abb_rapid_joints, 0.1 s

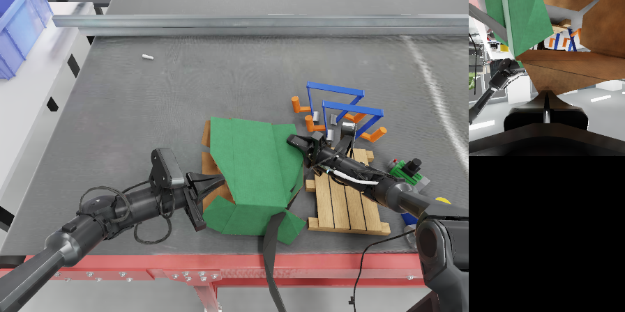R joints -9 101 -48 -64 -58 116, 439 -198 145, 73 66 -16, 0 24 97, 3. L joints -23 89 -51 73 -47 -53, 310 -5 214, 34 -92 -18, 94 35 2, 0. Camera 0 -9 746, 57 -5 -82, -10 -99 -1
T_ROB_R: MoveAbsJ [-9.4,100.6,-48.4,-64.2,-57.8,116.3], vmax, fine, tool0;
T_ROB_R: g_MoveTo 2.9;
T_ROB_L: MoveAbsJ [-22.6,88.7,-51.1,72.9,-47.2,-53.4], vmax, fine, tool0;
T_ROB_L: g_MoveTo 0.0;

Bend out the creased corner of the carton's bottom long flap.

T_ROB_R: g_MoveTo 0.0;
T_ROB_L: MoveAbsJ [-26.8,91.8,-55.1,67.7,-42.7,-51.8], vmax, fine, tool0;
